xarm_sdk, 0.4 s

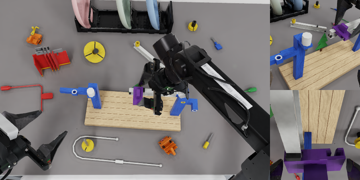R 293 -37 176, 1 50 -87, -100 4 1, 64. L 168 188 273, 70 -60 -38, -61 -78 12, 86. Camera -5 9 853, 42 -4 -91, 0 -100 4
right.set_servo_cartesian([293.0, -37.3, 176.2, 179.2, 30.0, -92.7])
right.set_gripper_position(637)
left.set_servo_cartesian([167.7, 187.9, 272.7, 162.5, -66.2, -21.7])
left.set_gripper_position(850)

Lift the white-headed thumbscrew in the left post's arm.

right.set_servo_cartesian([299.4, -49.9, 203.9, 180.3, 30.2, -93.4])
right.set_gripper_position(560)
left.set_servo_cartesian([177.8, 181.3, 273.1, 138.5, -52.3, 3.9])
left.set_gripper_position(770)
